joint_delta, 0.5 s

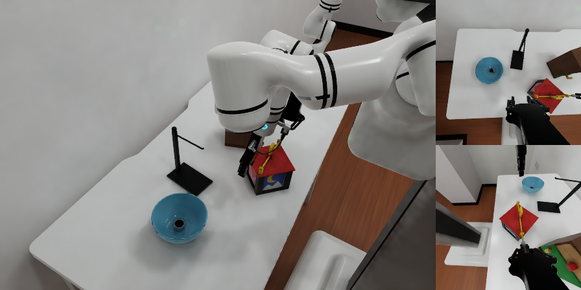R joints 83 83 -47 84 -107 -36 9, 273 -114 123, -1 52 -86, 100 2 1, 11. L joints -58 -75 144 119 -62 -80 -90, 275 161 202, 17 0 -99, 2 -100 0, 43. Camera 53 686 799, 37 -63 -68, -85 -52 1

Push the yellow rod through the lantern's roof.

R518513519513522527497497 L500500500500500500500501
